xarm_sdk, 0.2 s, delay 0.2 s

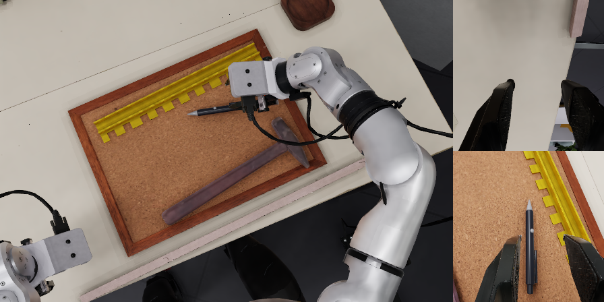R 369 -146 108, 29 66 -70, 96 -24 16, 36. L 217 240 116, -2 9 -100, -100 -3 2, 40. Camera 136 -35 850, 19 -8 -98, -39 -92 0
right.set_servo_cartesian([369.2, -146.3, 107.6, 167.0, -44.4, 84.9])
right.set_gripper_position(372)
left.set_servo_cartesian([217.2, 240.2, 115.6, 179.0, 5.0, -88.2])
left.set_gripper_position(418)

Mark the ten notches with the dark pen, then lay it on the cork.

right.set_servo_cartesian([368.3, -146.2, 105.6, 167.3, -44.2, 84.6])
right.set_gripper_position(373)
left.set_servo_cartesian([217.2, 240.2, 115.7, 179.0, 5.1, -88.2])
left.set_gripper_position(419)
